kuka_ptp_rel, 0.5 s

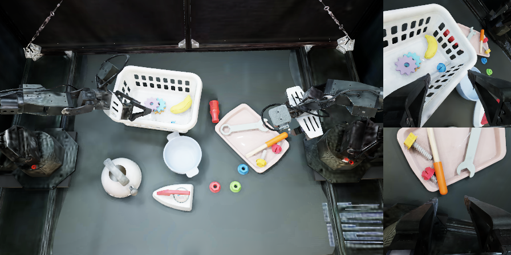R joints -24 -39 58 4 59 -43, 63 -298 108, 4 20 -98, 95 30 10, 42. L joints 19 -26 59 -4 -1 -33, 110 137 153, 25 -80 -55, -64 -56 52, 61. Camera -293 -6 942, 39 0 -92, -2 -100 -1

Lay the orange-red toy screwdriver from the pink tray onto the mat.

R: PTP_REL {A1 -6.25, A2 1.80, A3 1.53, A4 5.17, A5 0.08, A6 -16.54}
R: GRIP(41.1)
